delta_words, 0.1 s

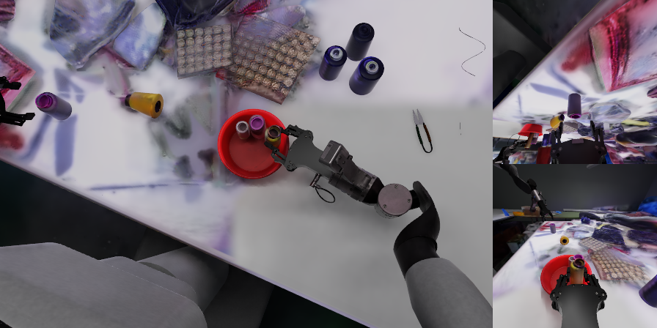R 21 765 169, -83 17 53, 53 -5 85, 33. L -520 740 252, 50 83 27, -48 0 88, 70. Camera 856, -5 99 15, 100 5 0

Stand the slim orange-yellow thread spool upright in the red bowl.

R left 1 down 7 near 1 tipaway 0 close 16 L right 0 tipaway 0 open 1
